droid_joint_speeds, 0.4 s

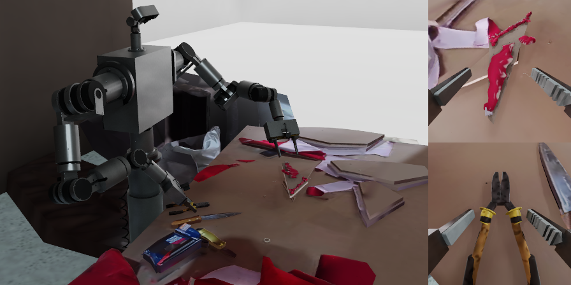R joints 106 -67 13 112 -9 -64 -132, 312 -193 15, 53 38 -75, 59 -81 0, 70. L joints -131 -77 141 -74 -46 54 12, 598 232 115, 41 -50 -76, -78 -62 0, 78. Camera 949 -1675 863, -32 88 -34, 94 34 0

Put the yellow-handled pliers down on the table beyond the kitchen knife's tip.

[0.00, 0.00, 0.00, 0.01, 0.00, -0.01, 0.00, 0.61, 0.00, 0.00, 0.00, 0.00, 0.00, 0.00, 0.00, 0.00]
